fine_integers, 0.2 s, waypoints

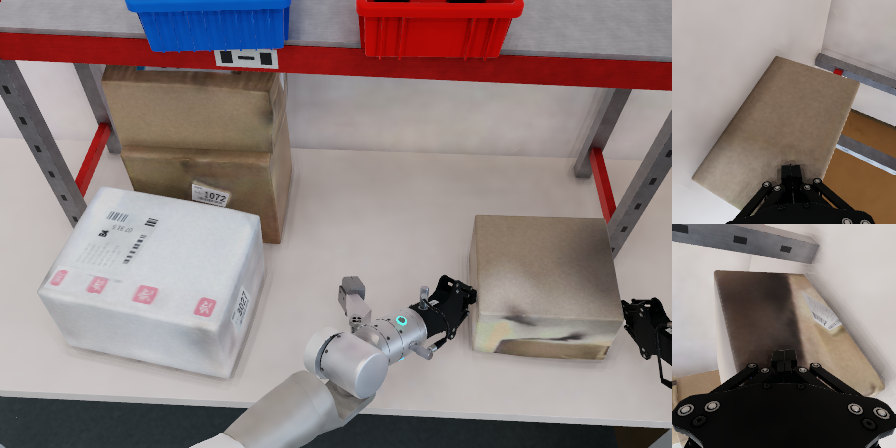R 588 -377 95, 80 37 -47, -36 -32 -88, 0. L 598 -172 85, 64 -67 -37, 51 1 86, 0. Camera 107 -17 868, 61 5 -79, 9 -100 0
58825,-37700,9482,-18894,10271,-7769,0,59768,-17195,8477,16486,10646,2524,0

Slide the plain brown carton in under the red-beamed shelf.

58772,-38570,9503,-18885,10121,-7626,4086,59259,-16698,8924,16473,10473,2352,0
